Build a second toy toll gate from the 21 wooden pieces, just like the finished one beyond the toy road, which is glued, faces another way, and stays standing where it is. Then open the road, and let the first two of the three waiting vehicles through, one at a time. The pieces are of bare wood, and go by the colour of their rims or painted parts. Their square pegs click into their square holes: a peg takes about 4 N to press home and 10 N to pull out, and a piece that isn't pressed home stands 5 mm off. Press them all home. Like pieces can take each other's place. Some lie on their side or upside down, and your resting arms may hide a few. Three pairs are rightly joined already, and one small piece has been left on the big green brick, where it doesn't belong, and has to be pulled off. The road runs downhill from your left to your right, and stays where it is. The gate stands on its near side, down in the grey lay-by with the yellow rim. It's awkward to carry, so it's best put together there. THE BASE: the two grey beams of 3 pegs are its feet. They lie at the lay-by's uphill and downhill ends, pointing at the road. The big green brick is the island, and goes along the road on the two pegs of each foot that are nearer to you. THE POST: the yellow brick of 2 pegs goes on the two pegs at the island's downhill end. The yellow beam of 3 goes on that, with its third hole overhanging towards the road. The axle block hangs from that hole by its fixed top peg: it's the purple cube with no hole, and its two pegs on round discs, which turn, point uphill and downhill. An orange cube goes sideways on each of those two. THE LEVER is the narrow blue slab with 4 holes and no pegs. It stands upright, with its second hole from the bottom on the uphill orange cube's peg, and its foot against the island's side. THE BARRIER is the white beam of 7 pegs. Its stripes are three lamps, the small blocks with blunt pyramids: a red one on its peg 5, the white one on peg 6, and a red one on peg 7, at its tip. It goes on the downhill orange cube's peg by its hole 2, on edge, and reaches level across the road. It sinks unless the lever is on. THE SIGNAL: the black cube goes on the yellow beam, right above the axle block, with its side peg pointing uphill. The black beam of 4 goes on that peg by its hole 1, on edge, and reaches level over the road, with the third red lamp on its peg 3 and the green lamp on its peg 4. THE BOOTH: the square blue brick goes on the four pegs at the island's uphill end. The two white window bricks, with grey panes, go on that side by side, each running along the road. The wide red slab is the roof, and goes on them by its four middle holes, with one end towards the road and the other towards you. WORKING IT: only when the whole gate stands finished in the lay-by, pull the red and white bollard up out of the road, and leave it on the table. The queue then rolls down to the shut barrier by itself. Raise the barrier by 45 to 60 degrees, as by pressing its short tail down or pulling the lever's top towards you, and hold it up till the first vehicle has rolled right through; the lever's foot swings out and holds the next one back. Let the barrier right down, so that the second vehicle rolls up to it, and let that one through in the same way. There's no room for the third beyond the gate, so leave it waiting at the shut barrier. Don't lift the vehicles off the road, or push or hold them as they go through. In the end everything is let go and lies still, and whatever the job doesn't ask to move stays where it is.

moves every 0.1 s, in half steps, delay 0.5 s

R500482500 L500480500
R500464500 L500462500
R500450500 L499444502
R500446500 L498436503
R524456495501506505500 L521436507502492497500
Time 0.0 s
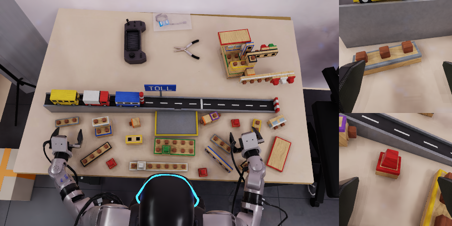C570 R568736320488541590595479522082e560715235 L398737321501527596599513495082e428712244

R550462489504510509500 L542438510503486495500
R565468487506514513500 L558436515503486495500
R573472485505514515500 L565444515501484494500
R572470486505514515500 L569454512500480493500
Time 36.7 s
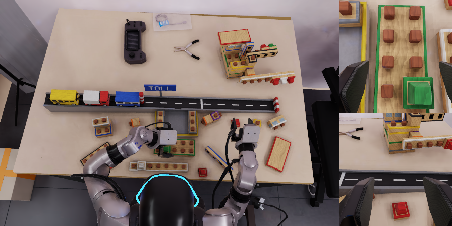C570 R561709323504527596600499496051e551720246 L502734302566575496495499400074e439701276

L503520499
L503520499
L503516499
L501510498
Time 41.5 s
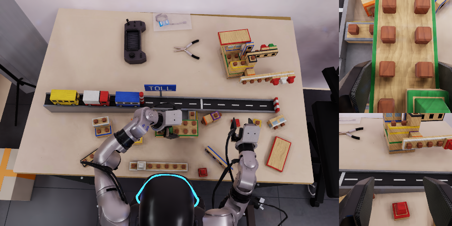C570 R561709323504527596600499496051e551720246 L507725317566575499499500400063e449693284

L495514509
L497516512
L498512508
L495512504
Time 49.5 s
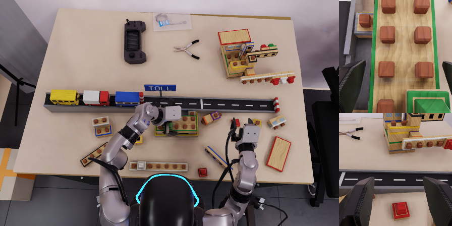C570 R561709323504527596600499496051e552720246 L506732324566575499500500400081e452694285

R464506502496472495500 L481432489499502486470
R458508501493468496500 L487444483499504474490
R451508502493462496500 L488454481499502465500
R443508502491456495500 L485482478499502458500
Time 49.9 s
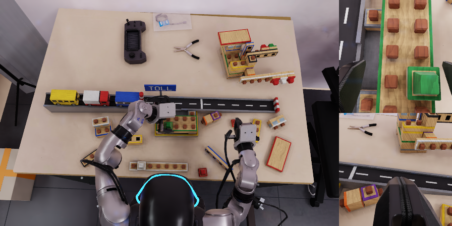C570 R556710323491529595599497511000e554718246 L501725324567575500501500400068e448692285

R443508502493456496500 L487502479500504456500
R443508502491456495500 L494506487502504469500
R444510500491456495500 L498494499504502484500
R446508501492456493500 L500494500503500495500
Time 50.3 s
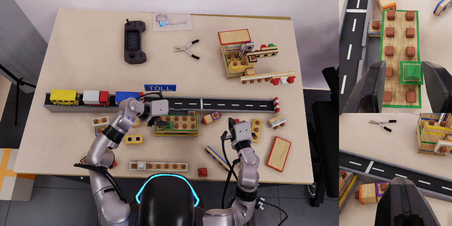C570 R549711323473534590595493531000e558716246 L496716322575566500501499400038e442691283

R446508501492458493500
R448508502492458493500
R451510502492458493500
R453510501492458493500
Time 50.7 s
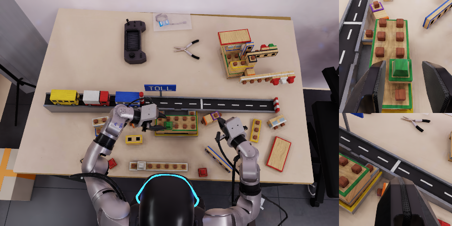C570 R538712324451540578582492556000e562711249 L495716320586551499499500400038e438696278

R452508503492458493500
R452508503492458493500
R452510503492460493500
R452510503492460493500
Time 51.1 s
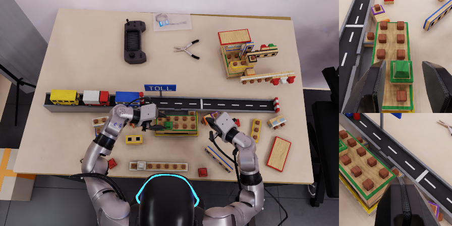C570 R528714324434545560564492577000e563707255 L495716320586551499499500400038e438697278

R452508503492458493500
R457510503492460493500
R462512501494466494500
R471512502496474495500
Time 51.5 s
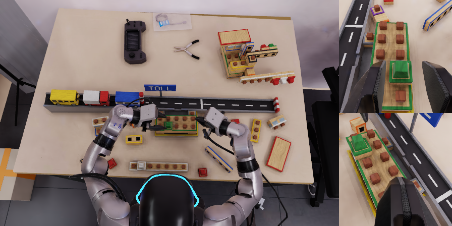C570 R518715324422551538540494591000e561702263 L495716320586550499499500400038e438697278

R479510504498480496500
R485510505498486499500
R490508506500490500500
R490506506500492500500e491484511
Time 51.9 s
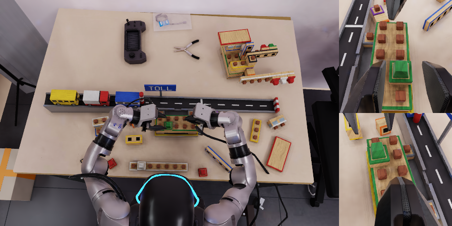C570 R509717324418555515516498599000e555699271 L495716320586550499499500400038e438697278

R490502506502492501500e492482514
R486500504501492503500
R488502505501492503500
R490494506
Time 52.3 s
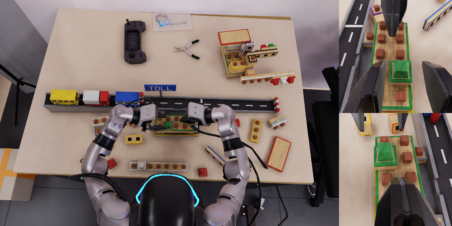C570 R506721323418558504506501600000e551697275 L495716320586550499499500400038e438697278

R494490506
R497488505
R494488506
R494486506
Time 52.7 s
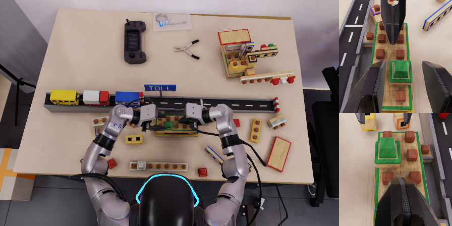C570 R505724323419559500500501600000e549696277 L495716320586550499499500400038e438697278

R496488507
R497490505
R498492503
R499494502
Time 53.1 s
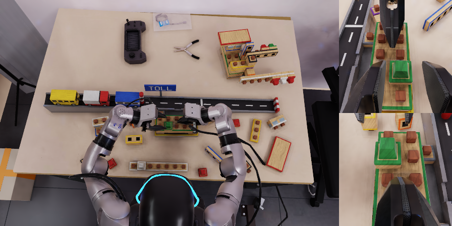C570 R505724323419559499499502600000e548695278 L495716320586550499499500400038e438697278

R499496502
hold
hold
hold
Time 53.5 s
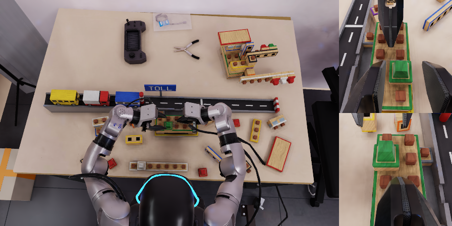C570 R504723324419558499499501600000e548695278 L495716320586550499499500400038e438697278

hold
R498512499 L506516501
R497520501 L510530503
R500526500 L510538503
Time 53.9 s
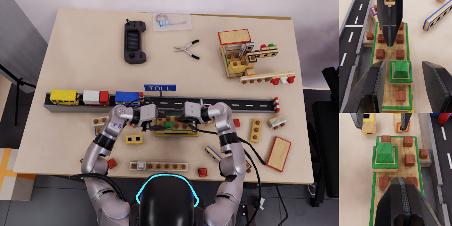C570 R504723324419558499499500600000e547695278 L495716320586550499499500400038e438697278

R504526500 L505534503
R504524500 L506528501
R503520499 L507526500
R503520499 L505524499
R504518498 L505522499
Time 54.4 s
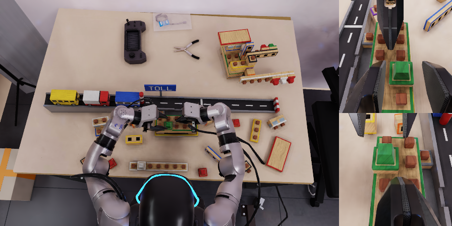C570 R503724324418557499498500600000e547695278 L496719320587549500500500400038e439698278

R504518498 L505518499
R504512498 L505520499
R504512498e508496498 L505520499
R505512499e510496499 L505516499
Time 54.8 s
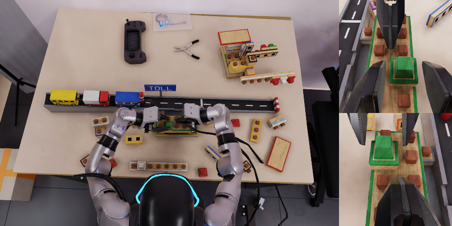C570 R503726324418557499499500600000e546696278 L497723320587549500500500400038e440700278

R505510499 L503510499
R505510499 L501508498499502502462
R505510499 L502506497499502502462
R505510499 L503506499499500502470
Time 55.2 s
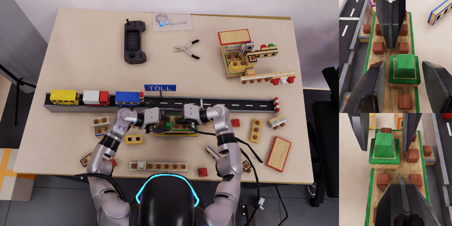C570 R503727324418557499498499600000e545696278 L497725320587549500500500400038e441701278

R505510499 L503506499499500502470
R505510499 L503506499499500502470
R505510499 L503506499
R504510500 L503506499
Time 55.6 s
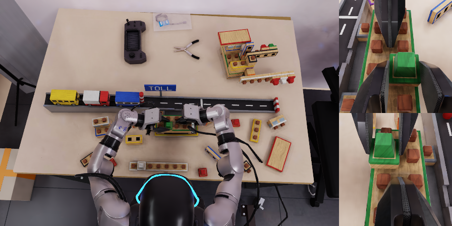C570 R503727324418557499498499600000e546695279 L497726320587549499499500400031e441701278

R504510500 L503506499
R505510499 L503506499
R504510500 L503506499
R503510499 L503506499
R505510499 L503506499
R505510499 L503506499
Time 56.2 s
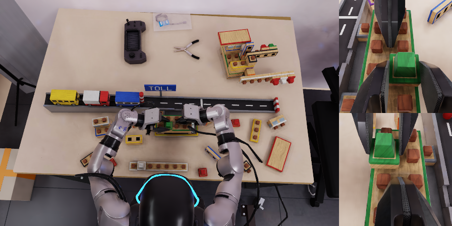C570 R503727324418557498497499600000e546695279 L497726320587549499499500400031e441701278

R505514496498504496500 L503506499
R507518492494502494500 L503506499
R510528490491504492500 L503506499
R517538487487504490500 L503506499
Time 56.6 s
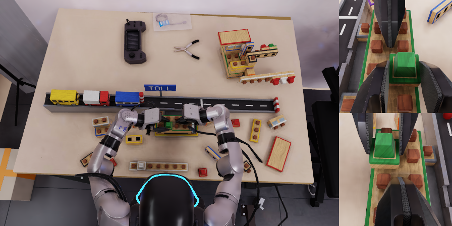C570 R503727324418557498498499600000e546695279 L497726320587549499499500400031e441701278

R521546484485506489500 L506494501501500498490
R524556482483506486500 L509484501505502496490
R523554481485506487500 L508484502505502496490
R523552481485506487500 L510476503508504493490
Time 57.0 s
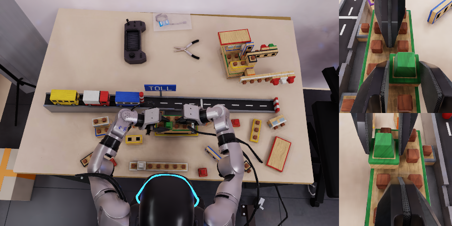C570 R503727324418557499498499600000e546696278 L497726320587549499499500400031e441701278

R522552482484506488500 L511470504509504492490
R523552481482506487500 L514464503510504490490
R523552481482506487500 L514466503510504490490
R523552481484506488500 L516460504511506488490
R523552481484506488500 L518454505514506487490
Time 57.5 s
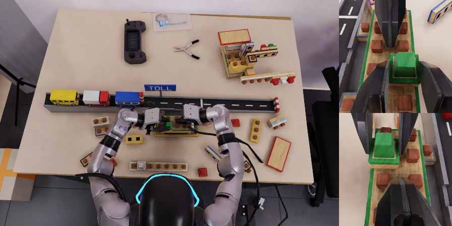C570 R503727324418557500498498600000e546695278 L497726320587549499499500400031e441701278

R522552482484506488500 L518448505515508486490
R522552482484506488500 L519444506516508484490
R523552481484506488500 L519446506515508486490
R522552482484506488500e507504495 L519448506515508486490
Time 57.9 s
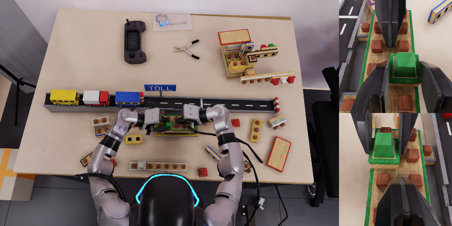C570 R503727324418557499498499600000e546695278 L497726320587549500500500400031e441701278

R520552481484506488500e507504495 L516468504509504492490
R521552480484506488500 L504490500
R520552481484506488500 L503492499
R520552481484506488500 L503492499
R521552480484506488500 L503492499
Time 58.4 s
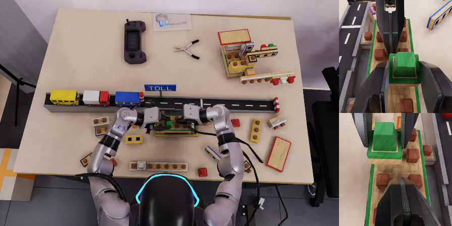C570 R503727324418558499498499600000e546695278 L500720321590544500497506400031e441701278

R520552481484506488500 L501494498
R520552481484506488500 L500496500
R521552480483506490500
R521552480484506488500
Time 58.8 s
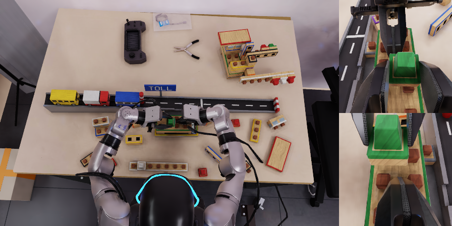C570 R503727324418558499498499600000e547694279 L500719321590544500497507400031e442700279

R520552481484506488500
R520550481484506488500
R515538486486504492500 L471496490499492502490
R509524492491502495500 L445490480497486501490
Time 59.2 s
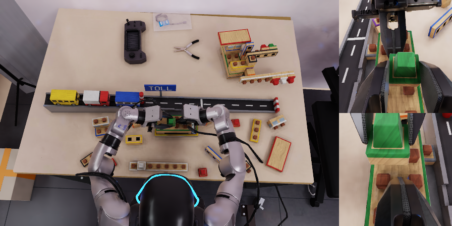C570 R503727324418558499498498600000e547694279 L500719321590543500496507400031e442700279

R509522492493502496500 L453490478498490499490
R505512496497502498500 L457494475499490497490
R501502498500500500500 L443502474498486499490
R497496501502500501500 L429506471497482501490
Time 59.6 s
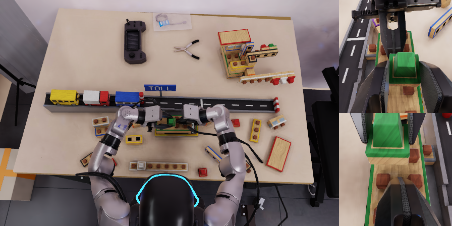C570 R503727324418558500498498600000e547694279 L499718321590543501497507400031e440700277

R499488502 L434502471498484499490
R499480502 L433504473499482497490
R500476500 L430506474499482497490
R507460500502506504500 L430504474501482498490
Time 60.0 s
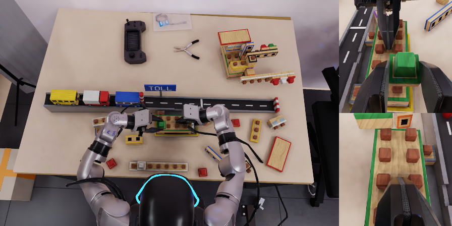C570 R503727324418558499498499600000e547694279 L488719316589544508506505400031e432700270

R516450500504514505500 L427504474500482500490
R522446499505520507500 L426504476500482500490
R519458495504522509500 L426504476501482498490
R521466496504524509500 L424506475500482500490
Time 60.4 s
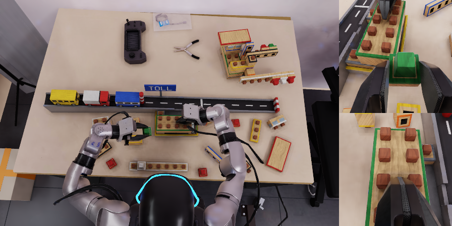C570 R504726324419559500499499600000e549693278 L475721311588545516517502401031e423699260

R524472498504526509500 L422506476500482500490
R524476498506526510500 L422506476500482500490
R529482498506528510500 L417508476499480502490
R529484498507528508500 L418510474498480503490
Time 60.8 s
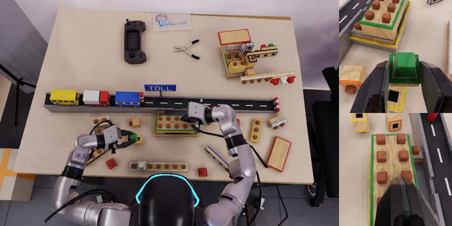C570 R508719324419557511510496599000e556692274 L462723306586545525527501404031e418696250

R529484498507528508500e533490463 L418510474498480503490
R529482498507528508500 L416510473499480502490
R529484498506526510500 L417512471497480501490
R527488497503526511500 L416516470496480502490
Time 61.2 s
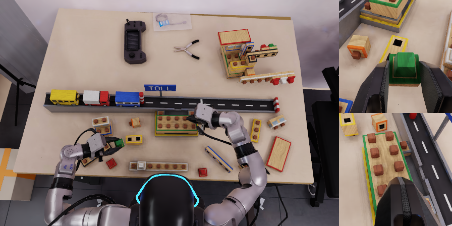C570 R514717324420554526528494596000e563692268 L449725301583545533538500407031e417694242

R532484500506530510500 L415520467496480502490
R532484500507530508500 L418522467494480503490
R539484500508534509500 L425530466494480503490
R546482501508538509500 L431534467494482503490
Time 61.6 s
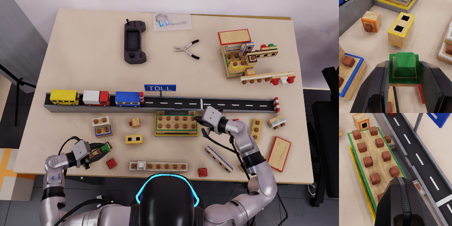C570 R521716324425551542544492589000e568691261 L436726297578546542547500412031e416694237

R551480499509542512500 L452530475494488503490
R550476501509542512500 L473520480492494502490
R550476501512542511500 L489516482492498502490
R552476502512542511500 L495514485492500502490
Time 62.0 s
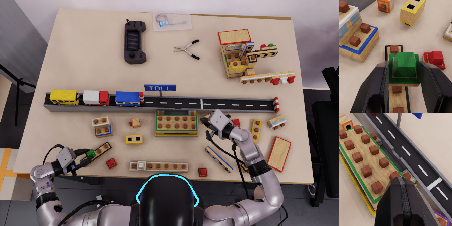C570 R527715324433547557561491579000e571691254 L423728293573546550556500417031e417695236

R553478500510544510500 L496512486492500502490e495484497
R555478501510544510500 L495512485492498502490e494482499
R555480501510544510500e501512470 L496506491
R556482500510544510500e497516473 L498504496
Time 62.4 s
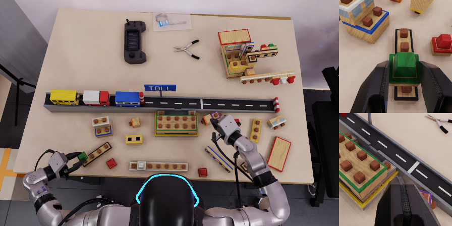C570 R537714323448541575579492560000e574690246 L418730291571546554560500420031e417697238

R551484499509542508500
R545488498506536506500
R538490499506528506500
R524494498502518504500
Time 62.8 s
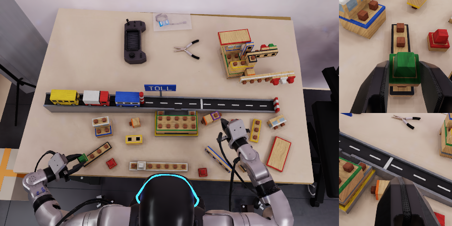C570 R547712323468535588593494536000e575691240 L417732289571548552560498420031e417695238

R520498498502514504500
R515498497501514505500
R518500497501514505500
R518500497500514504500
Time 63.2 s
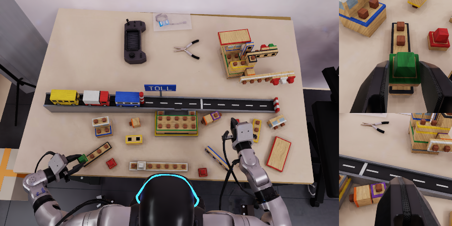C570 R555710323487529595599496514000e574693237 L417732289570548552561498420031e417695237

R518500497501514503500
R518500497501514503500 Le496490507
R512502495501510503500 Le496490507
R506502497
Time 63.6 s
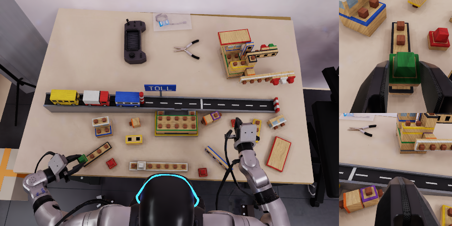C570 R558709323495527596600498506000e574694236 L417732289570548552561498421031e417695237

R502504497
R501504498
R499504497
R499504497
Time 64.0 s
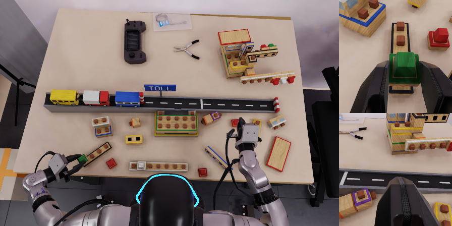C570 R561709323502526597600498498000e574695236 L418731289571548552560498420031e417694238

R499504497
hold
hold
hold
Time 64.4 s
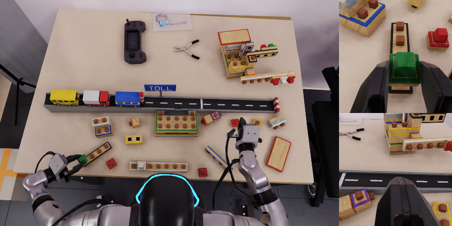C570 R561709323503526597600499497000e574695235 L417732289571548552560498420031e416694238

hold
hold
L498504499
L498510496
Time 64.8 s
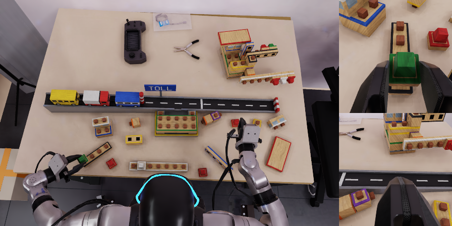C570 R561709323503526596600499497000e574695235 L417732289571548552560498420031e416694238

L499512495
L502516492
L503516495
L504512498
L502508497
L503506495
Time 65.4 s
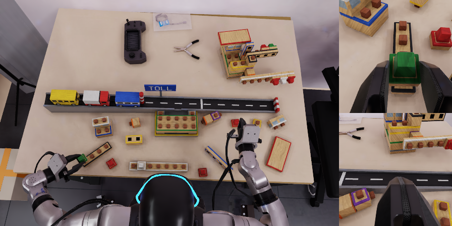C570 R561709322503526596600499497000e574695235 L417733289570548553561499421031e417694238

L504504498
L505504499
L504504498
L504504498
